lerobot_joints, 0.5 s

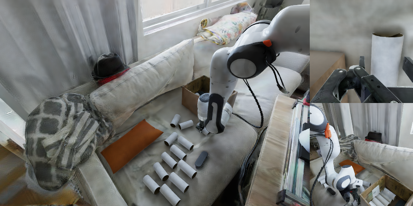R joints 2 87 -12 -100 0 184 17, 422 -131 187, -7 -19 -98, 28 94 -20, 63. Camera 275 543 1071, 47 -54 -70, -79 -61 -6
{"j1.pos": 1.7, "j2.pos": 87.3, "j3.pos": -11.8, "j4.pos": -100.3, "j5.pos": 0.2, "j6.pos": 183.9, "j7.pos": 16.8, "grip.pos": 71}

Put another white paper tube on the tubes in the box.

{"j1.pos": 1.7, "j2.pos": 87.1, "j3.pos": -11.8, "j4.pos": -99.7, "j5.pos": 0.1, "j6.pos": 183.4, "j7.pos": 16.6, "grip.pos": 4}
